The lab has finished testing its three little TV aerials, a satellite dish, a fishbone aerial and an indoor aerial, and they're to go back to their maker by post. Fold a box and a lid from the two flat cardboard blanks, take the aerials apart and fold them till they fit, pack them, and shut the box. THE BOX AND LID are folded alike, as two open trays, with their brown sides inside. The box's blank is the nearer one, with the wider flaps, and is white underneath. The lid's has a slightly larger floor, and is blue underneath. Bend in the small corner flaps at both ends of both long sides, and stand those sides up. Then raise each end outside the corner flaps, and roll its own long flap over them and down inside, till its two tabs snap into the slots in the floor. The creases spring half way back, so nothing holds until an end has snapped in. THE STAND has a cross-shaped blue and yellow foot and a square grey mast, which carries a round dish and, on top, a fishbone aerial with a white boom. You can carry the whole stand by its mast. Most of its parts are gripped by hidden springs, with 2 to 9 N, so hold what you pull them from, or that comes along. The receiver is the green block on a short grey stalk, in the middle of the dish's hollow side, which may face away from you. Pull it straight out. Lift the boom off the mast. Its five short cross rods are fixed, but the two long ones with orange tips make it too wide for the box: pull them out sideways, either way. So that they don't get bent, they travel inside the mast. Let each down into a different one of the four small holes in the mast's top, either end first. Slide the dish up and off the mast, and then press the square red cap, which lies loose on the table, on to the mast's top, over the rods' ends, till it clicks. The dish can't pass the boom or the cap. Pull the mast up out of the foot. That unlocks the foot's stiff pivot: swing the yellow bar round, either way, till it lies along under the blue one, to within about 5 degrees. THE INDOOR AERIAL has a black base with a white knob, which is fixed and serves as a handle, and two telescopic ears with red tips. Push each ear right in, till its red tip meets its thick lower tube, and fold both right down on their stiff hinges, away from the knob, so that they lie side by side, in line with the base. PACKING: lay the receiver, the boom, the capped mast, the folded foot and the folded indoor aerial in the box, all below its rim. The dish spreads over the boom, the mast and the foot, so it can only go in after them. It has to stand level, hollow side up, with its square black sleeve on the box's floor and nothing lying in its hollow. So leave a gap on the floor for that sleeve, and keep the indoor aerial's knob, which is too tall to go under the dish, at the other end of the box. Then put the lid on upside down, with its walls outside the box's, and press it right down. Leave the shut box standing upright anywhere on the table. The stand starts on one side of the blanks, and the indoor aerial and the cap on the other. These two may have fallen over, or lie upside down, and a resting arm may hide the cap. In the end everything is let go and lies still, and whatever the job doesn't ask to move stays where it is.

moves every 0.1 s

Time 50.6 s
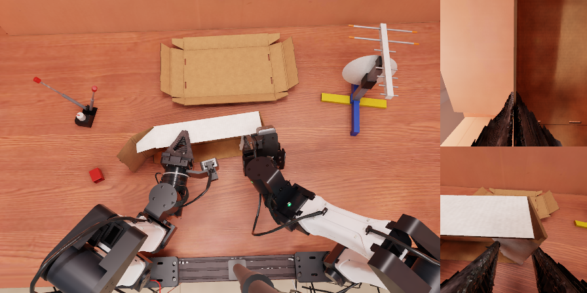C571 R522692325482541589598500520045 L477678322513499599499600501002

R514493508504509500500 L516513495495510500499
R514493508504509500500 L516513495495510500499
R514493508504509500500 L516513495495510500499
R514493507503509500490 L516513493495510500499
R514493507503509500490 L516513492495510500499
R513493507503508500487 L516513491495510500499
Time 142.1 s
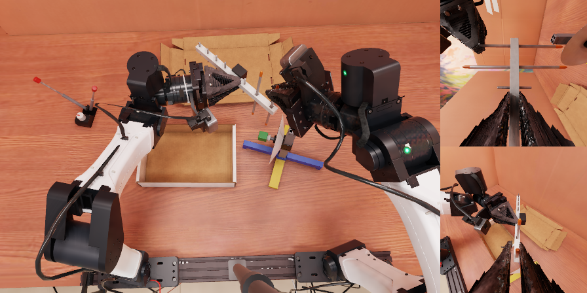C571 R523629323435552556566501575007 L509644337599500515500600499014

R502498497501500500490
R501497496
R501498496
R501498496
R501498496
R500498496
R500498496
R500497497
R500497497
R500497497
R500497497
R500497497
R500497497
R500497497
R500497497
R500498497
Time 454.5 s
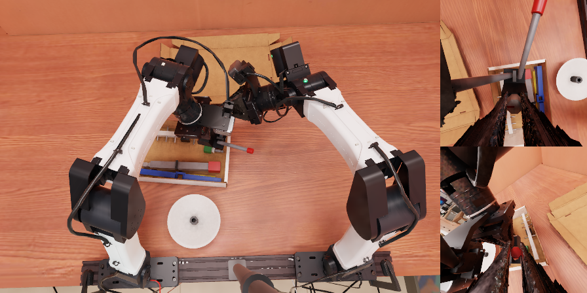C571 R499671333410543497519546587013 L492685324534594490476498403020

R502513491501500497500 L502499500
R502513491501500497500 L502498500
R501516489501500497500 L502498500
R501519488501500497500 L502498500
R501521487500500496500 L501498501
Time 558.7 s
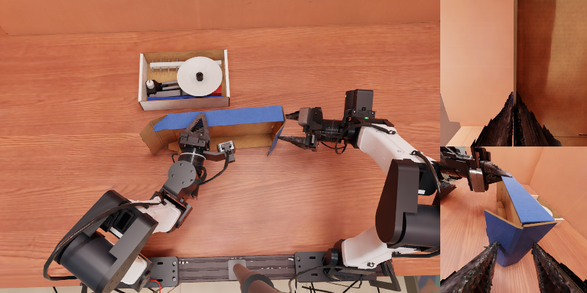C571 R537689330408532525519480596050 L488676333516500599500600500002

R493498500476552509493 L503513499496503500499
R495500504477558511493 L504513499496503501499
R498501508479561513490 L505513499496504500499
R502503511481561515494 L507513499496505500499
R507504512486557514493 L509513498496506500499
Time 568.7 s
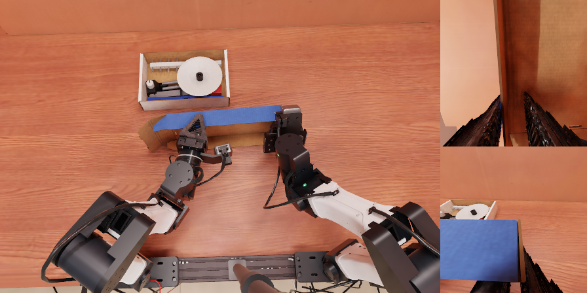C571 R536689339490534593599500511008 L486679331517505598497600496030

R495503497500496500492 L489489456503500498500
R495503496500496500492 L480485458494501489495
R495505495500497500492 L474479476485500481494
R498507491498498499492 L473462492484497468492
R500510486496498498492 L478448502486496458494
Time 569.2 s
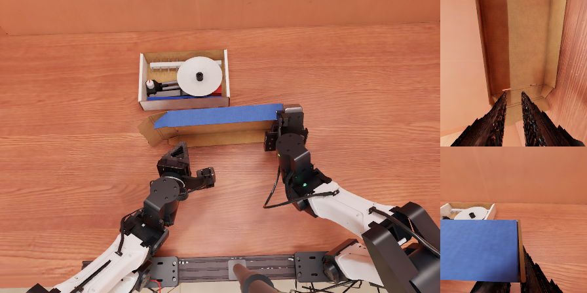C571 R538688339492532594600499508008 L474685316515532594504594467021

R499516485496497496492 L486443508487495455493
R498518486497497494492 L490444508486495454495
R497519488497496494492 L493447507486494455493
R495519489496495494492 L493449507486493456495
R494519489495494495492 L494450507487492457500
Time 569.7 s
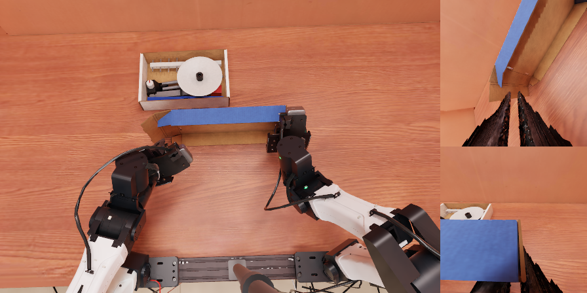C571 R539688339495531595600499505008 L463678316518554582551566445011

R493519489495494495492 L494452507487491457500
R493518489495494494492 L495454507488489458500
R493519489495494494492 L495458507487488459500
R493518489495494495492 L494458507488487460489
R493518489495494495492 L492457509489486461489
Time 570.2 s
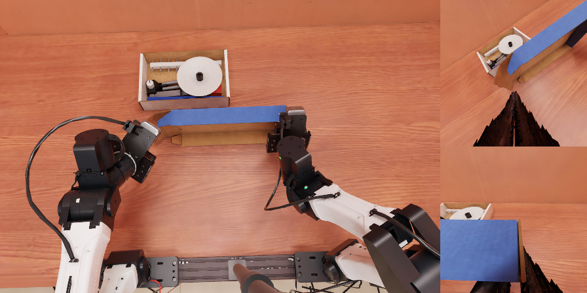C571 R539688339495531595600499505008 L456673315529567568585515449000

R493518489495494495492 L498462509496492472500
R493519489495494495492 L504463510504497483500
R493518489495494495492 L506468508508501491500
R493518490495494495492 L503471508508501495500
R493517491495494494492 L502472508508501497500
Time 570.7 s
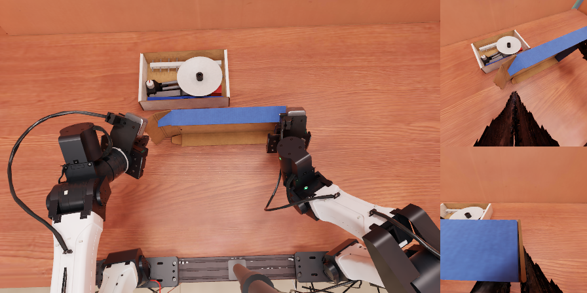C571 R540688338495531595600499505008 L456671315536566566589496455000

R493517491495494494492 L501472509509501498500
R493517491495494494492 L500472509509500499500
R493517491495494495492 L500472509509501499500
R493517491495494495492 L500472509509501499500
R493517491495494495492 L500472509509501499500
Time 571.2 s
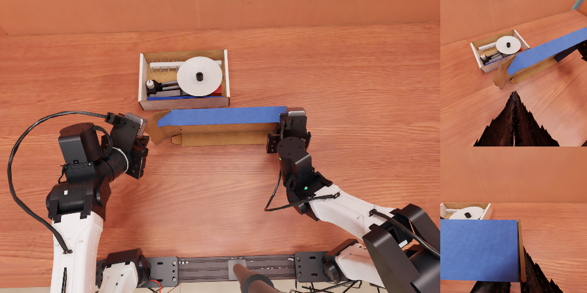C571 R540688338496531595600499505008 L456671315536566565589495455000

R493516491495494494492 L500472509509501499500
R493516491495494494492 L500472510509501499500
R493516491496494494492 L500472509509501499500
R493516492496494494492 L500473509509501499500
R493516492495494494492 L500473509509501499500
R493516492495494494492 L500473509509501499500
R493516492495494494492 L500473509509501499500
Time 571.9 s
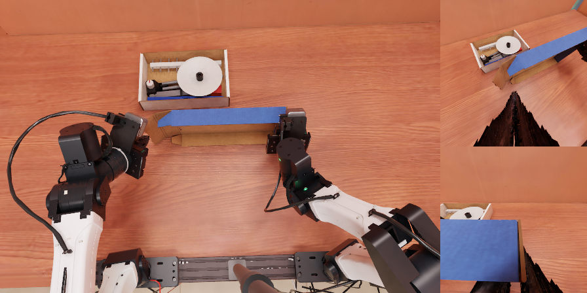C571 R540688338496530595600499505008 L456670315537566566589495455000

R493516492495494494492 L500473509509501499500
R493516492495494494492 L500477508508500499500
R493516492495494494492 L500485505506500500500
R494515493495494495492 L500492502503500500500
R496514494495495495492 L499494501
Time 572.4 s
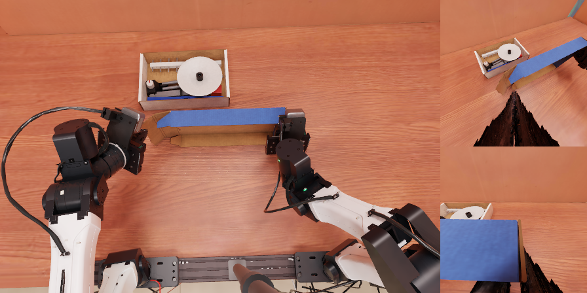C571 R539689337495531595600499505008 L456666317537562569589497454000

R496513494496495495492 L499494501
R496512495497495495492 L499494501
R496512495496495495492 L500494501
R496513495496495494492 L500494501
R496511495496495494492 L500494501
R496511495496495494492 L499495501
R496511495497495495492 L500495501
R496511495497495495492 L500496501
R496512495496495494492 L500496501
R496513495496495494492 L505501512
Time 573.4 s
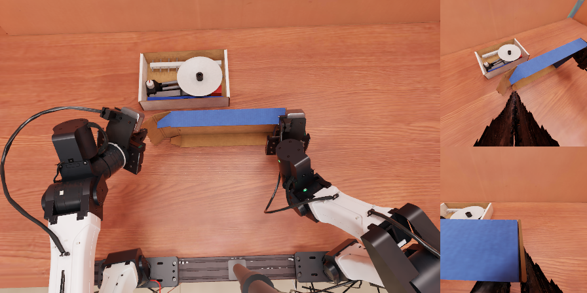C571 R539689337495531595600500505008 L456665317538562569589497454000

R496512495496495494492 L510506523
R496512495496495494492 L514514530
R496511495496495495492 L514519531497498501500
R496511495496495495492 L509526520497497501500
R496511495496495495492 L505531511498497502500
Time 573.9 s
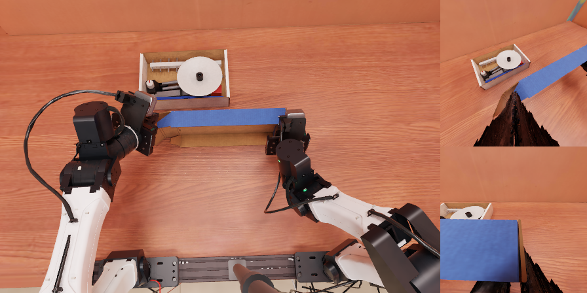C571 R539689337495531595600499505008 L461668329539558571588499452000

R496511495496495495492 L504539502498497502500
R496511495496495495492 L505551497494497502500
R496511496496495495492 L505554496493497501500
R496511496497495495492 L504551496494498501500
R496511496497495495492 L497524488495498502500
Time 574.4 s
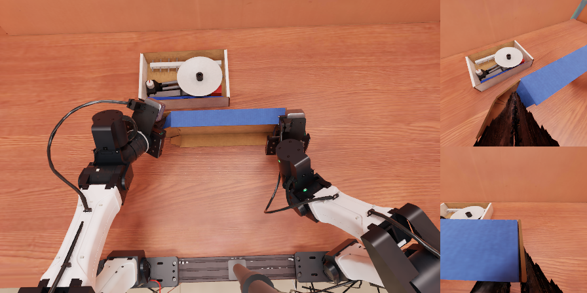C571 R539689337495531595600499505008 L463680330539558572588499453000

R496511495496495495492 L491498479494498502500
R496511495496495495492 L487473477498499502500
R496511496496495495492 L485453483503499502500
R496511496496495495492 L478458495511507499514
R496511496496495495492 L471474502515514496510
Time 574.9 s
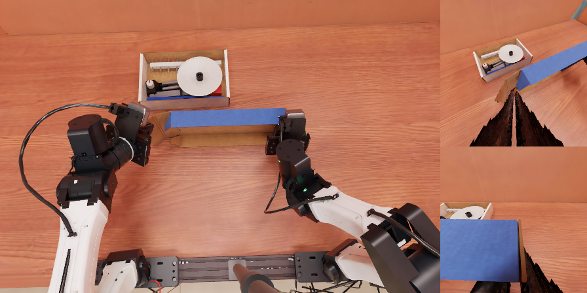C571 R539689337495530595600499505008 L455671323538559572590496456008

R496511496496495495492 L466498508518523493520
R496511496496495495492 L468506512523531490512
R496510496496495495492 L477515513524533490516
R496510496496495495492 L486517513525532491510
R496511496496495495492 L502527514521524495500
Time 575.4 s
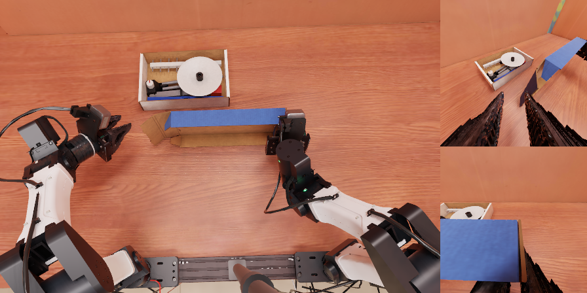C571 R539689337495530595600499505008 L439680331562538568575496434033

R496510496496495495492 L511537516517514498500
R496510496496495495492 L515528506508508498500
R496511496496495495492 L517524493497505495500
R496511496496495495492 L513513492496503496500
R496511496496495495492 L511509493497502497500
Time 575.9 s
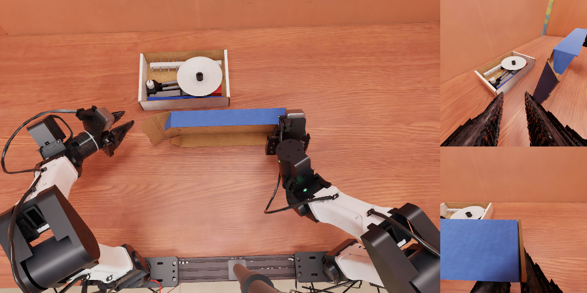C571 R539689337495530595600499505008 L439685335567530568570507429033

R496511496496495495492 L511510493497502497500
R496511496496495495492 L510510493497502497500
R496510496496495495492 L510509493497502497500
R496511496496495495492 L510510493497502497500
R496510496496495495492 L510510493497502497500
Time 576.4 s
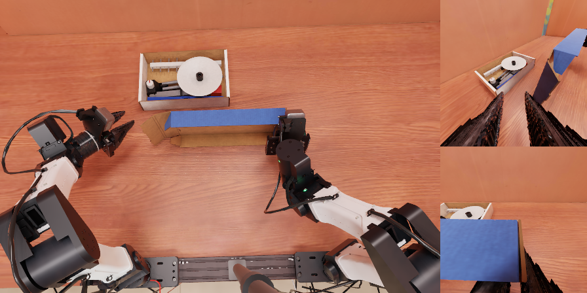C571 R539689337495530595600499505008 L439686335567530568570507429033

R496510496496495495492 L510510493497502497500
R496511496496495495492 L510510493497502497500
R496510496496495495492 L510510493496502497500
R496511496496495495492 L510510493496502497500
R496511496496495495492 L510510493496502497500
R496511496496495495492 L510510493496502497500
R496510496496495495492 L510510493497502497500
R496510496496495495492 L510510493496502497500
R496510496496495495492 L510510493496503497500
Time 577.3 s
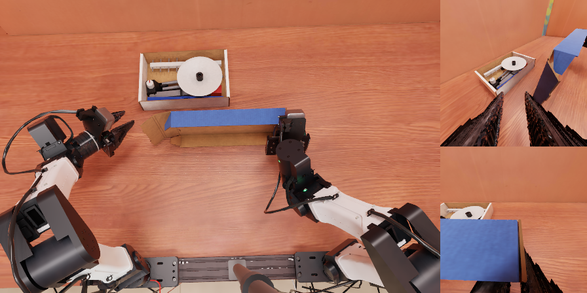C571 R539689337495530595600499505008 L439686335567529568570506429033

R496510496496495495492 L510510493497503497500
R496510496496495495492 L509509494498502498500
R496510496496495495492 L509509494498502498500
R496510496496495495492 L509509494497502498500
R496510496496495495492 L509510494497502498500
